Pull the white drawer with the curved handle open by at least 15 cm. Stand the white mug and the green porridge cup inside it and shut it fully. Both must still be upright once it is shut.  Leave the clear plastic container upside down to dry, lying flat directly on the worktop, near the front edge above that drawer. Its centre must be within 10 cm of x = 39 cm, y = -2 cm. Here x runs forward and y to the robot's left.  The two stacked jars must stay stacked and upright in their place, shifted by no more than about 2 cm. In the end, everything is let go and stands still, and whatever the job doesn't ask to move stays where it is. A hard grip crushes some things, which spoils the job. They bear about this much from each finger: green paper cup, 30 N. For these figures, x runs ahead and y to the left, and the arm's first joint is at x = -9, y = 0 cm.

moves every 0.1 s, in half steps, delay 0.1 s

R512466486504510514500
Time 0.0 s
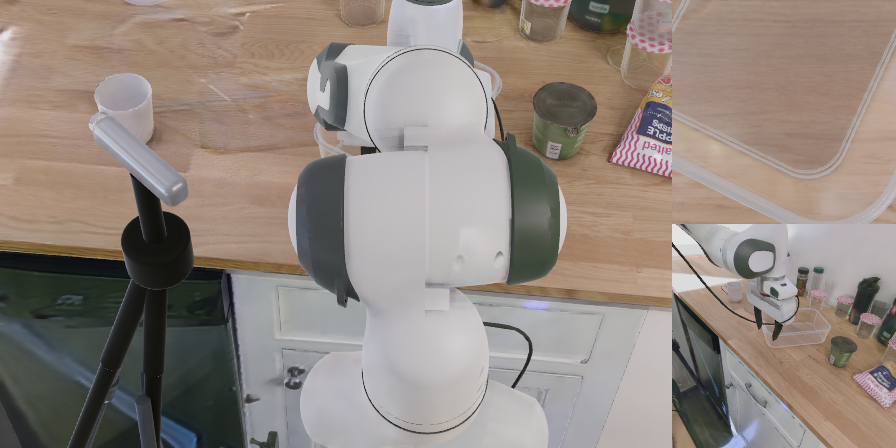C551 R528793498500600501599500489083e522676389

R525432471509518526500
R542428454512526539493
R553434437514526543493
R556458427515528544488
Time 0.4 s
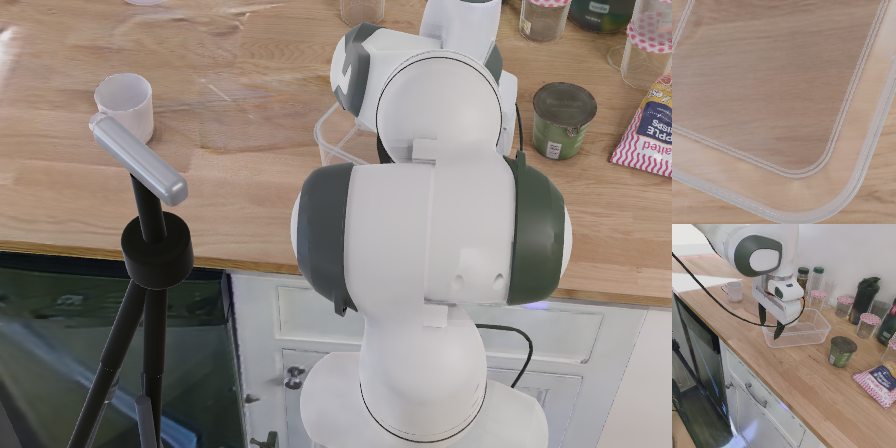C551 R532787497488599505597512479078e522676385

R555480423515528544492
R553494425517528545488
R551500428515526547492
R548502431515526547488
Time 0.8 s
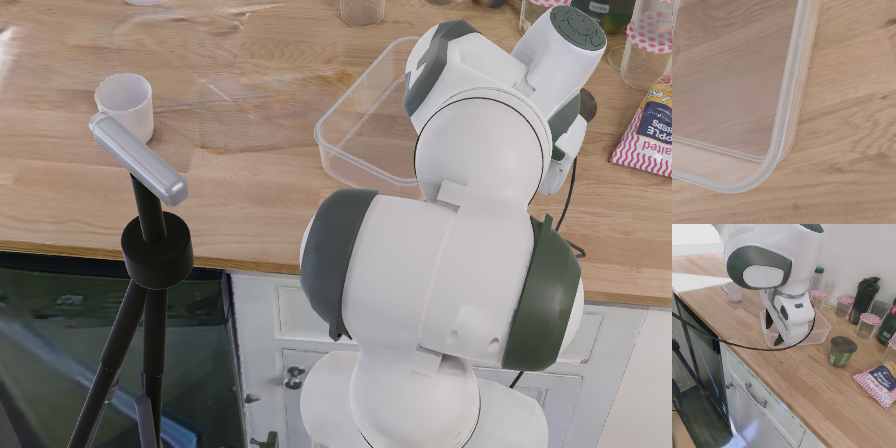C551 R544784487466593517585538464062e524678375

R547500435518528547492
R535512440518528547490
R522522443518528547494
R503544447518528547482
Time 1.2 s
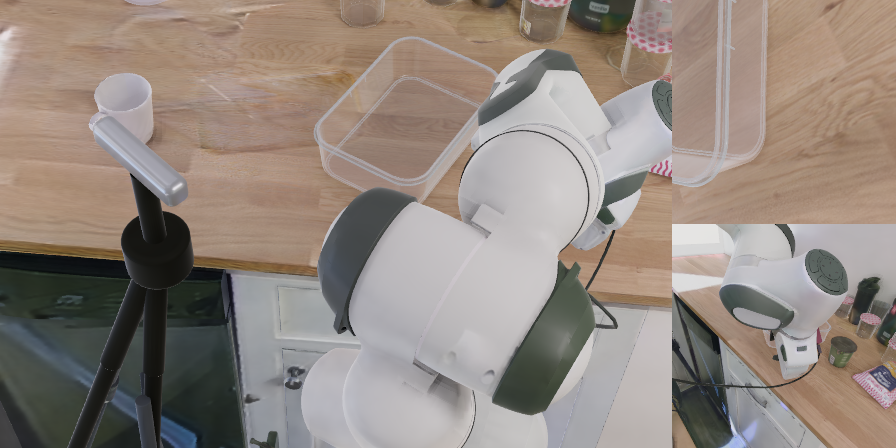C551 R553787479450581530568558455049e527678372

R490560453518528547485
R484576457517528545492
R482584459517528545500
R486564473511518533500
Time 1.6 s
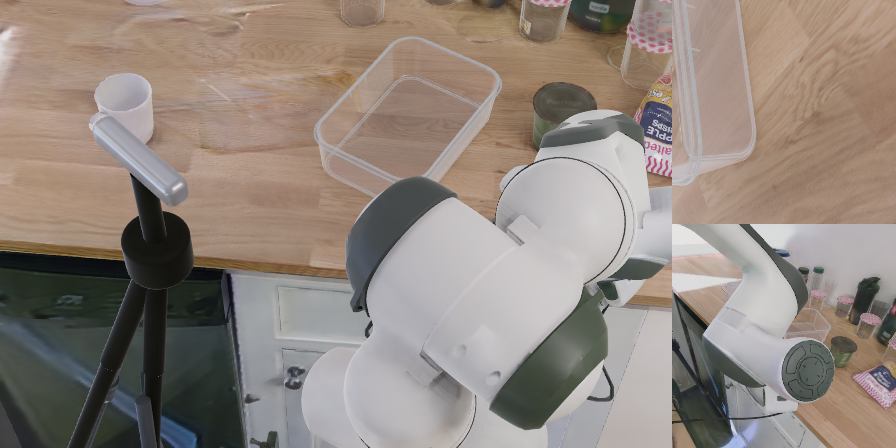C551 R552796472439565546545575452034e531678374

R487564476511518533500
R487566478512520536500
R489552485510516529500
R492566478510518529500
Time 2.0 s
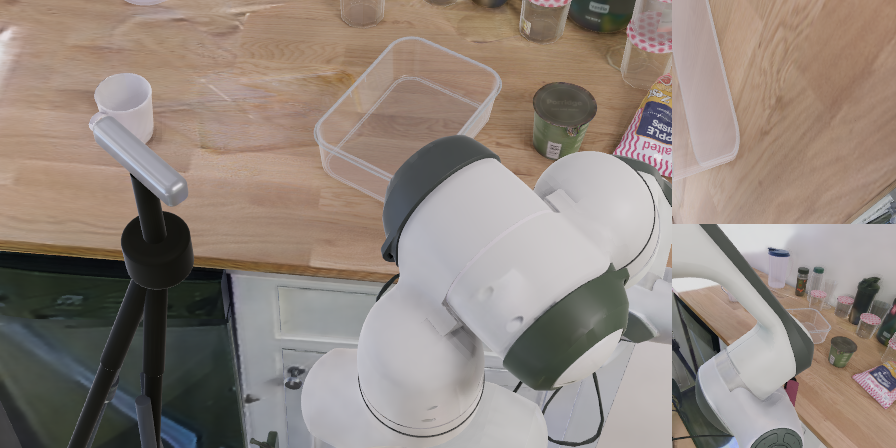C551 R550804468435553554528583452034e537678383

R494574476511522533500
R496560483509516526500
R498576480508516525500
R500586484506516524500
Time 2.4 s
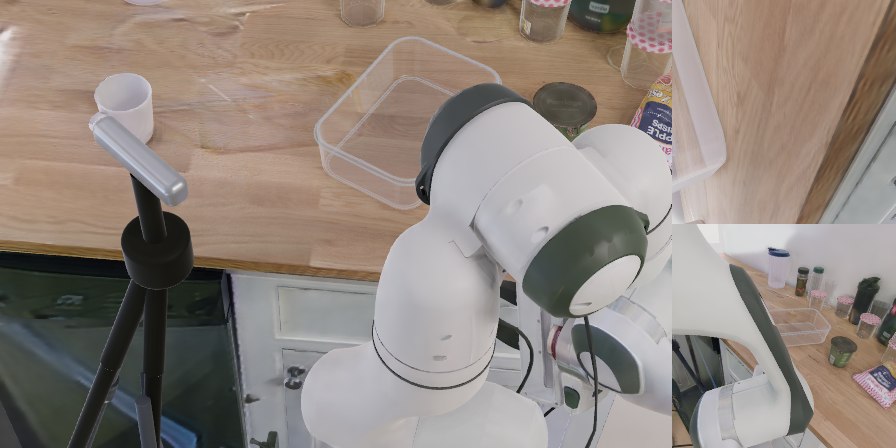C551 R548813464434539564508589455034e546681403

R503572490506512518500
R503586490504508514500
R501588496505506510500
R499584502505504507500
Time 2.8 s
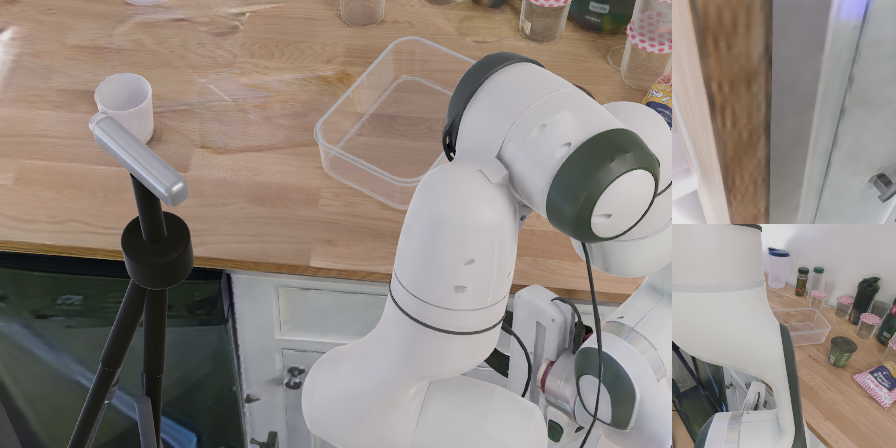C551 R547824463435532569498590456034e553690424

R497578503503502505500
R499564504
R499550507
R501538508506502502500
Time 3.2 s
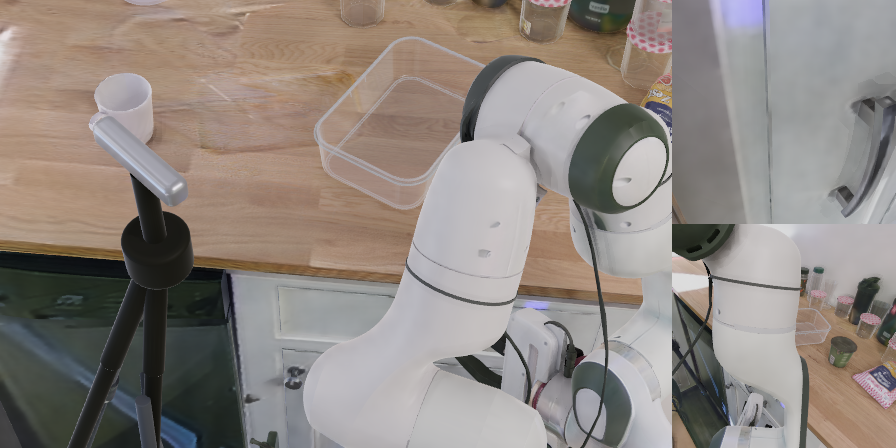C551 R546833462434532569497590456034e559699436

R502528510506504502500
R504522508504504501500
R504520508506504500500
R502516507506504500500
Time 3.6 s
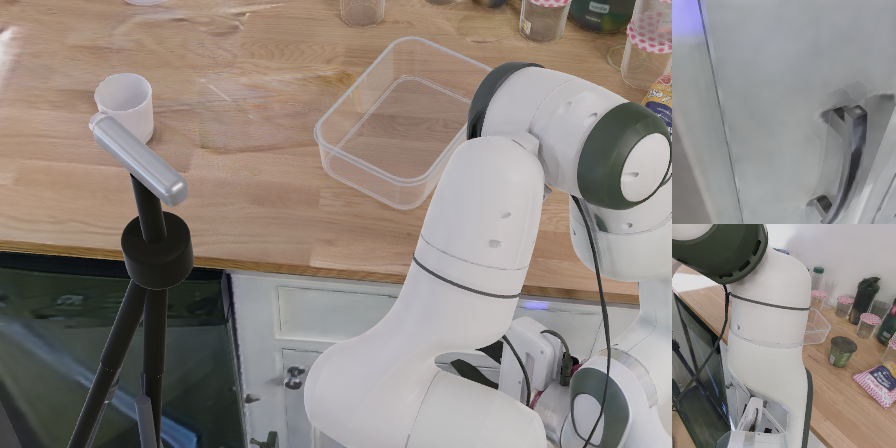C551 R545839463434531568496589455034e561705441

R501516508506504500500
R502512507504504501500
R502508507506504502500
R502502507506504502500
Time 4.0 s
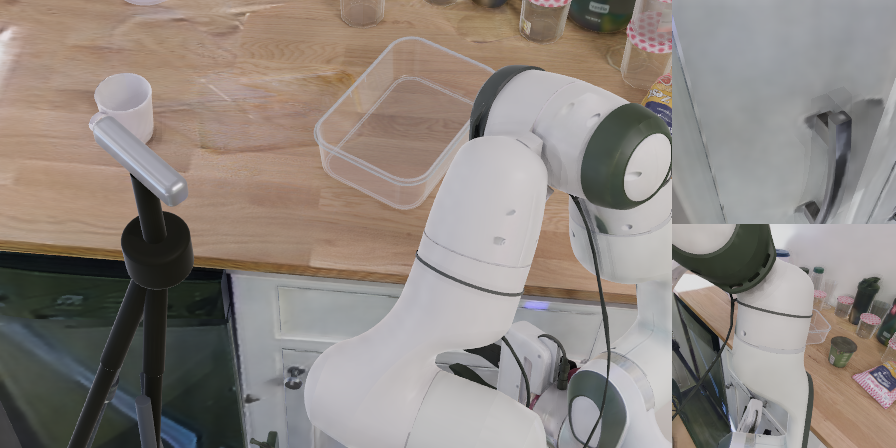C551 R545841463434531568496589456034e562707442

R505500507504504501500
R505498507506504500500
R504496508506504500500
R503496505
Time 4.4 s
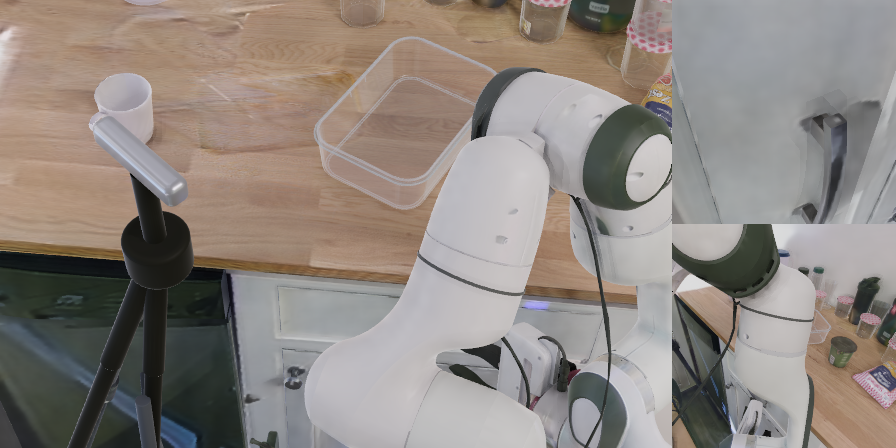C551 R545841463435530569496590457034e563708443

R500498503
hold
hold
hold
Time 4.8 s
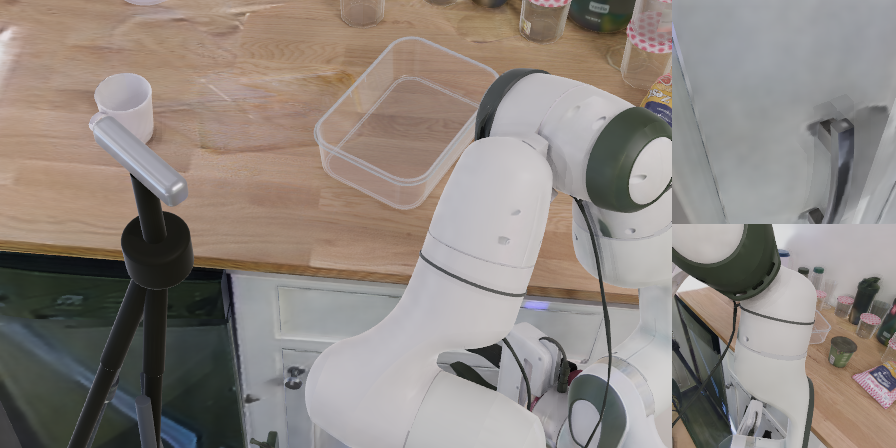C551 R545841464435529571495591458034e564709443

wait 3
R499506502
R496514505
R496514505
R497512500
R489514509
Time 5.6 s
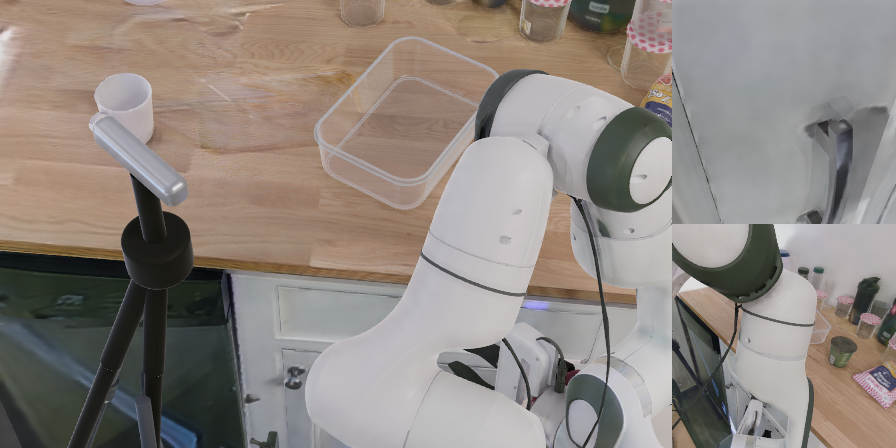C551 R544842464435529570495591458034e564710444

R483514520
R475514529
R474516528
R475516523
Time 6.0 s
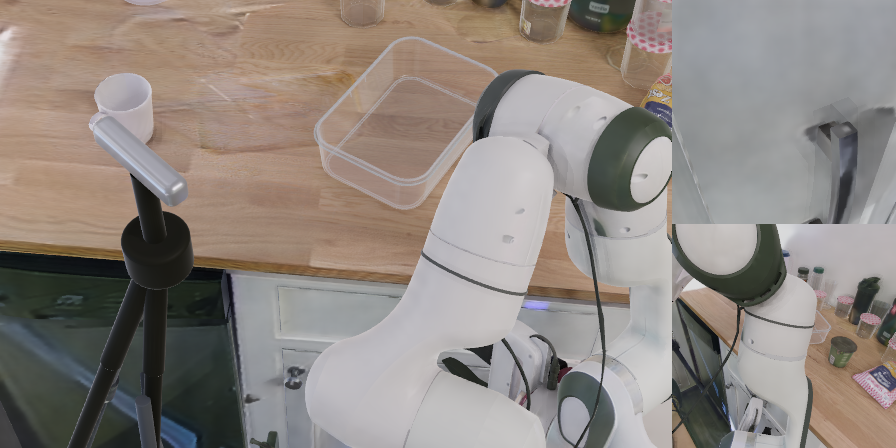C551 R542843468436528572494591459034e563711445

R479516516
R484516510495496496500
R485516508495496496500
R485516508495496496500
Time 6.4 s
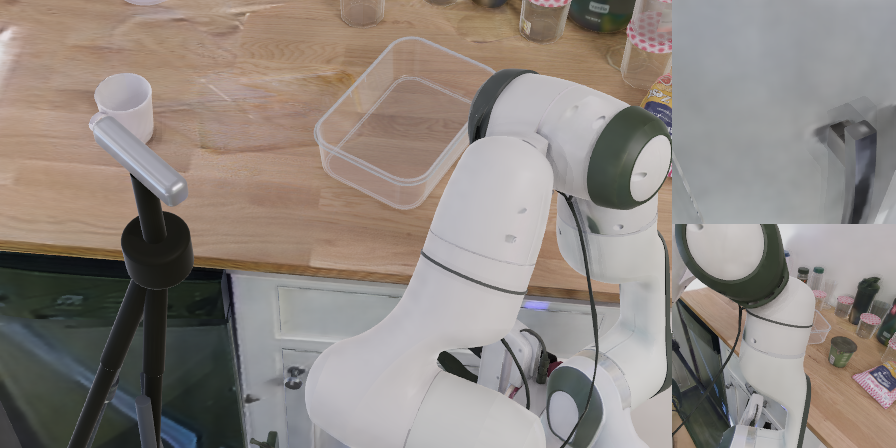C551 R540844471436527572493591460034e563712446

R485518508495496496500
R482518509495496496500
R485518506493496496500
R489516501493494496500
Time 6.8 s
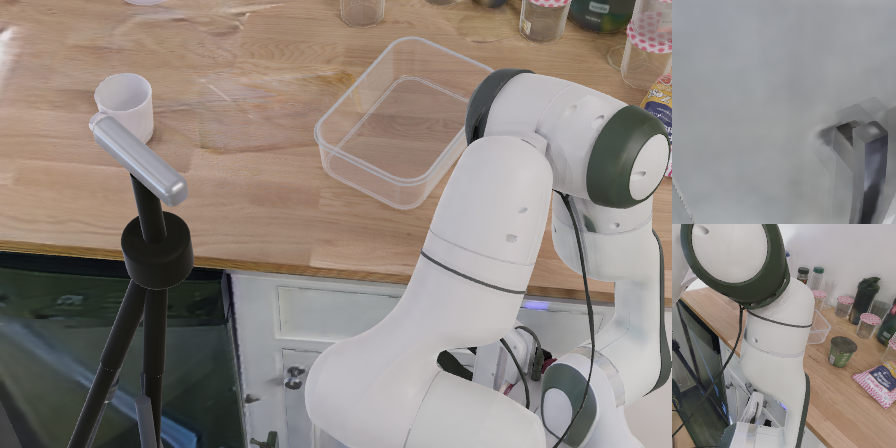C551 R538845473436526573493592461034e562712447

R493514499494494495500
R497512497494496495500
R497512497493496496500
R495512496493496496500
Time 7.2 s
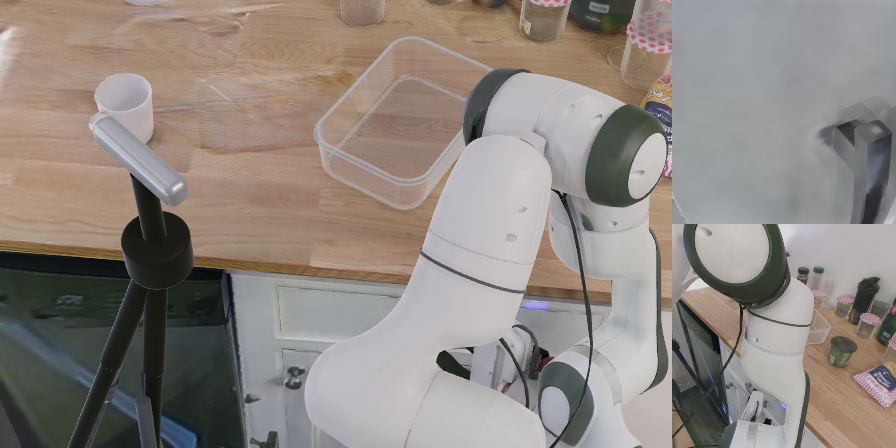C551 R538845473436527572494591460034e562712447

R494508498494496498500
R497504500
hold
hold
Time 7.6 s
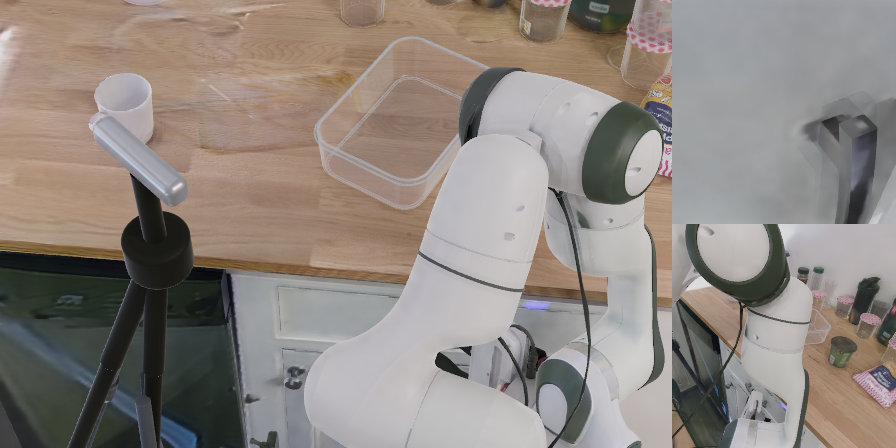C551 R537847472435529570496591458034e561712448

R504496501
R504496501
R503496500
R503496500
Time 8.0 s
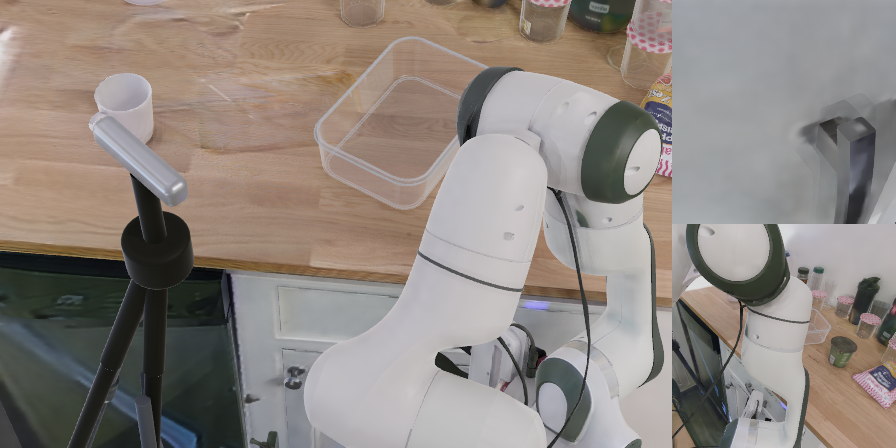C551 R537847472435530570495590457034e560712448

R503496500
R503496500
R500496500
R500496500
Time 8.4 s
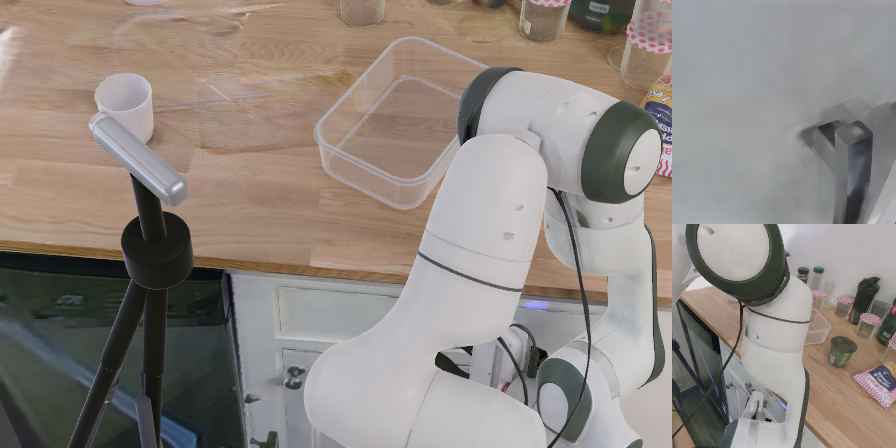C551 R537847472435530570495590457034e560712448

R500496500
R498496499
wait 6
R498498499500500500495
R500498500501500498495
R500500500501500498494
R500500500501500498494
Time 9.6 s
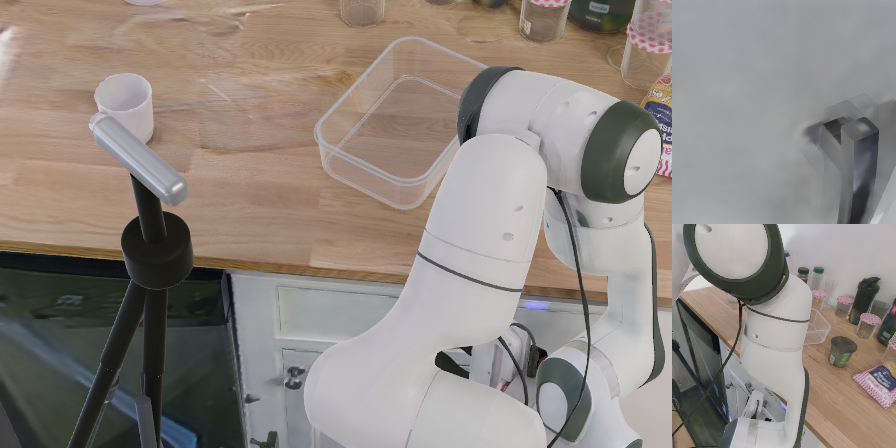C551 R537846472435530570495590457029e560712447

R500502500500500500494
R501502498500500500494
R501502498500500500494
R501502498500500500494
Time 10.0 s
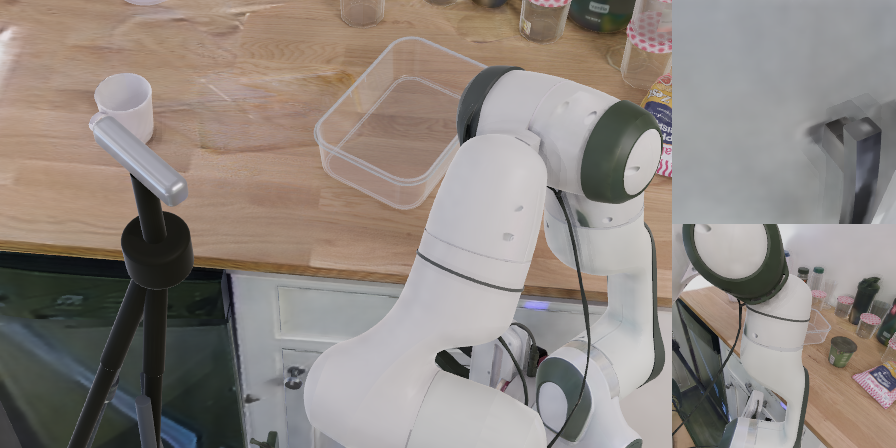C551 R537846472435530570495590458020e560712447

R501502498500500500494
R501502498500500500494
R500500500500500500494
R500500500502500501495
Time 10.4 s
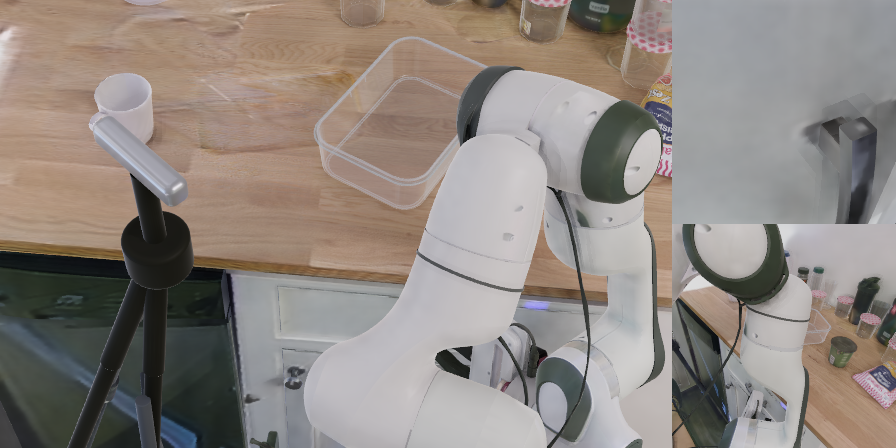C551 R537847472435530570496590457012e560712447

R500498503503500500495
R500498503503500500495
R500498503503500500495
R500498503503500500507
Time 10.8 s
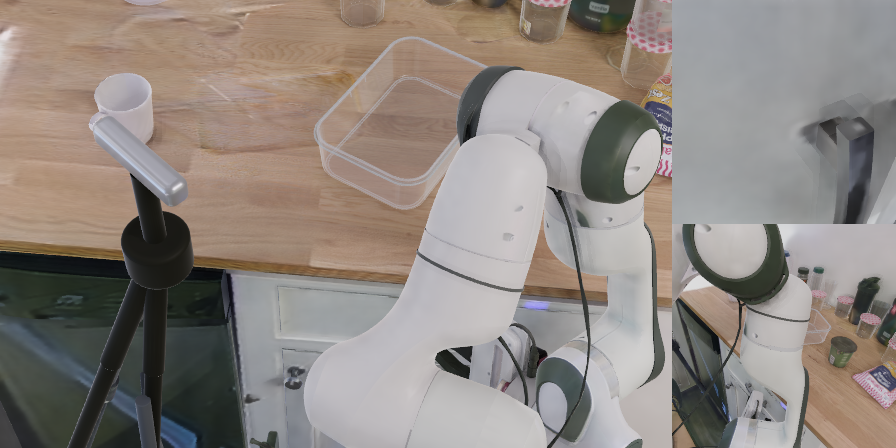C551 R537847472435530570496590457012e560712447

hold
hold
hold
hold
hold
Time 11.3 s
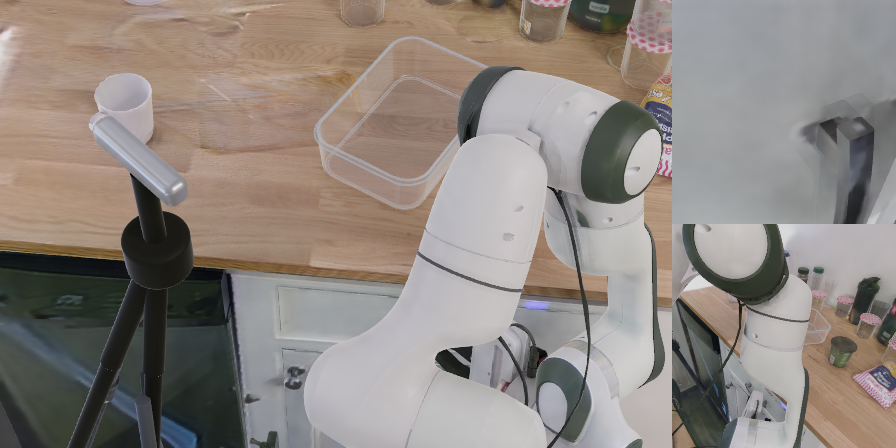C551 R537847472435530570496590457012e560712447

hold
hold
R500500494502500501490
R499504486
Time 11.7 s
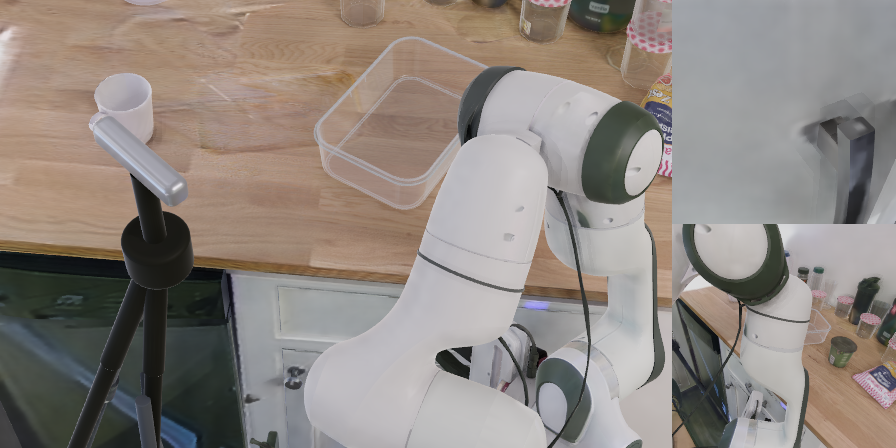C551 R537847472435530570496590457012e561712447

R496504471500492506490
R494504458498484509490
R492504444495478512490
R490504437494474513490
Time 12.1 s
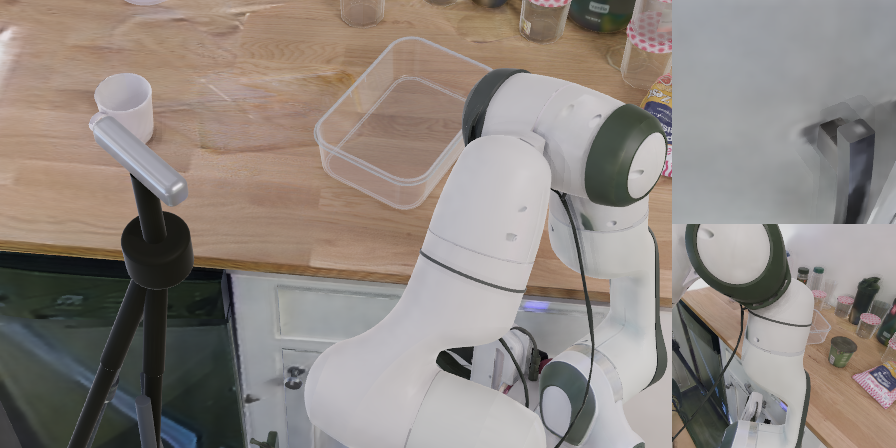C551 R537847470432528568496591458012e562713447

R490504434493474515490
R491504440493476515490
R491504448491478514490
R492504459491484511490
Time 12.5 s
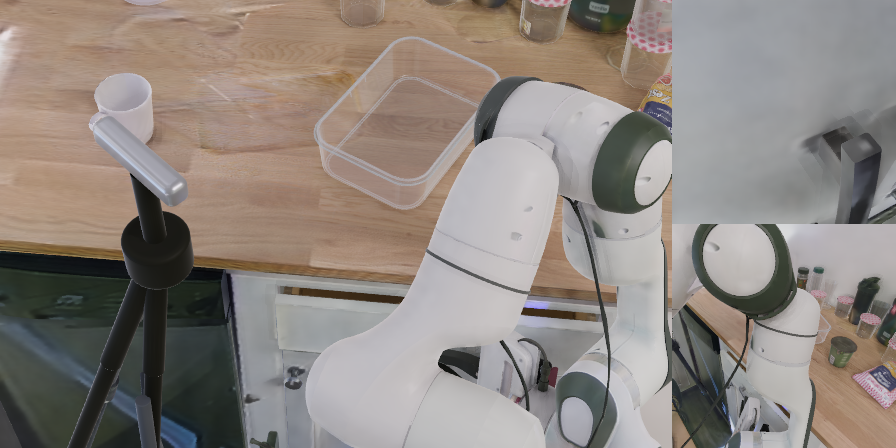C551 R536846463424524561495591458012e565716448

R493504465491486508490
R493504465491486508490
R491504461489484509490
R491504458489482509490
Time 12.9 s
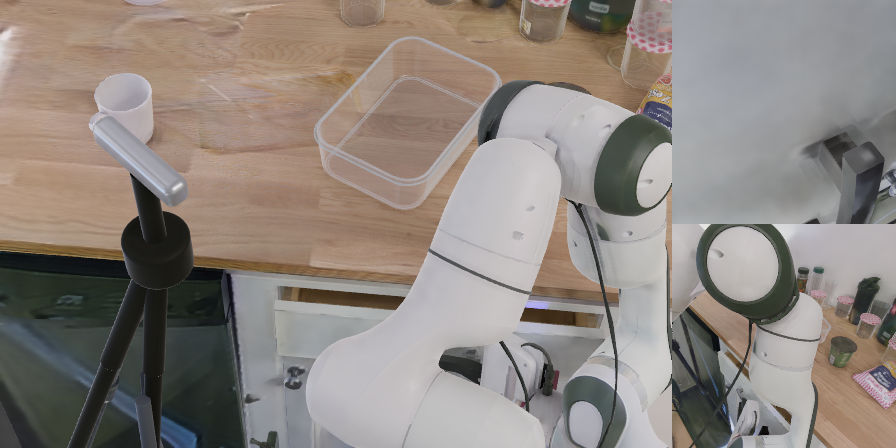C551 R536846461422523558495590457012e566718448

R491504458489484509490
R491504464491486508490
R492504469491490508490
R492504475492492506490
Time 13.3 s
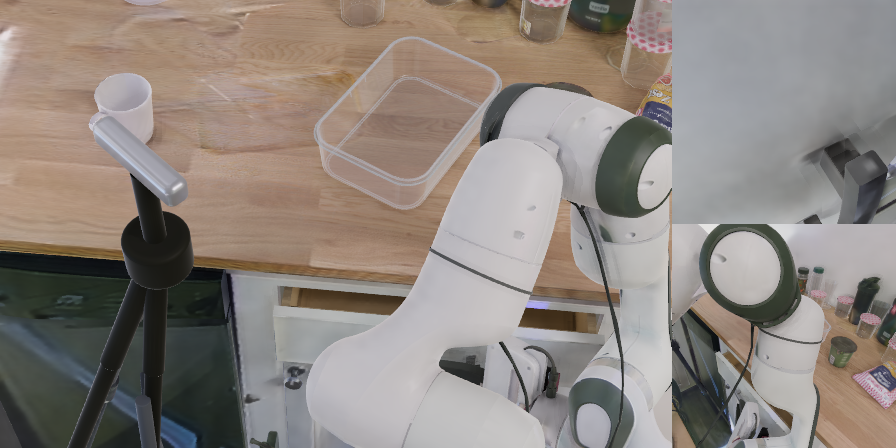C551 R536846459419522554495590457012e567719448

R492504478490492505490
R492504478490492505490
R492504478490492505490
R492504478490494505490
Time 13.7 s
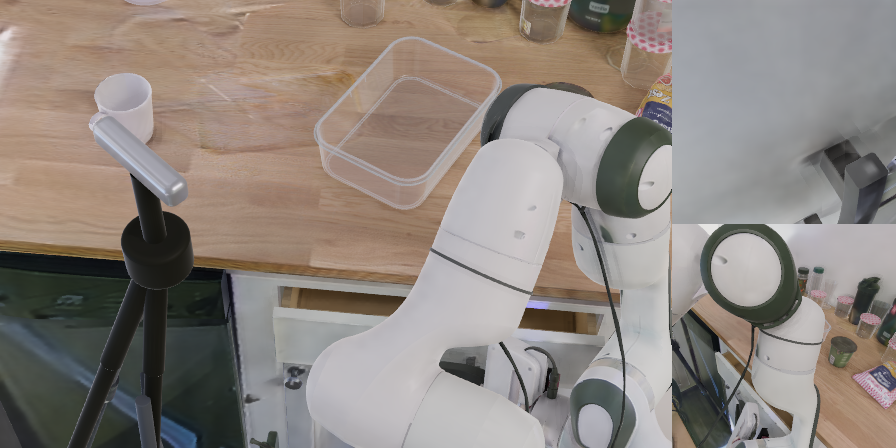C551 R536846458418522553495590456012e567719448

R493504484492496504490
R493504489496496502490
R494504498
R494504500
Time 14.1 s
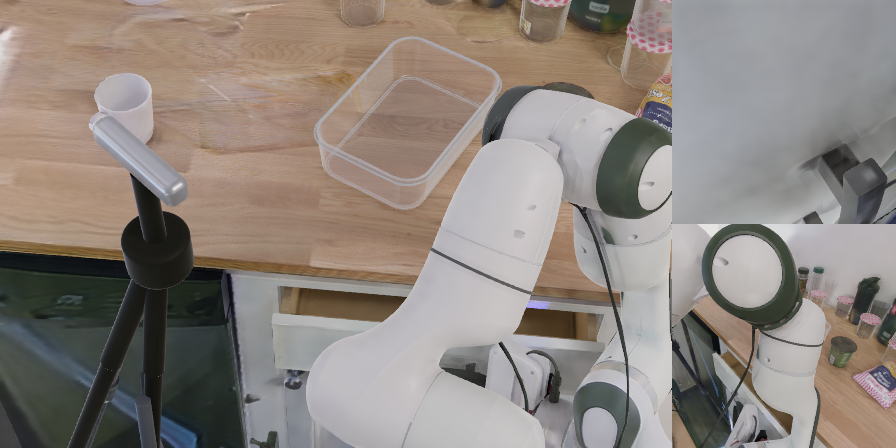C551 R535846456417521551494589454012e567719449

R495504503
R495504503
R495504503
R495504503
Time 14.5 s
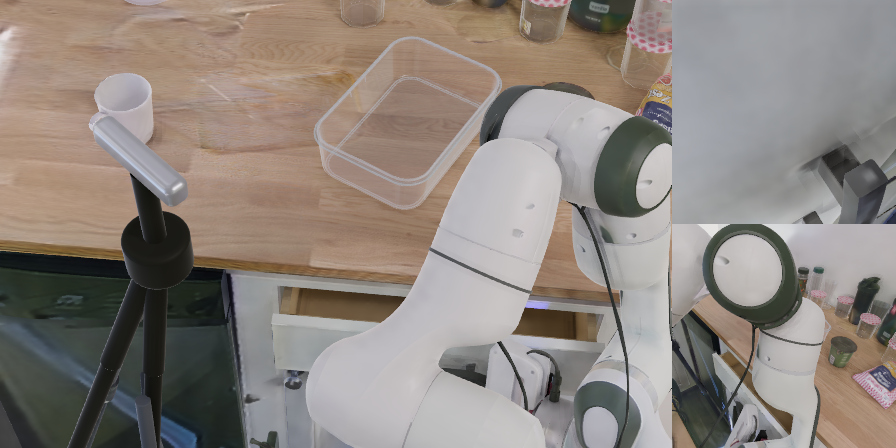C551 R535846456417522551494588453012e567720449

R495504503500500500515
R495504503500500500515
R496504505501500498512
R502504507
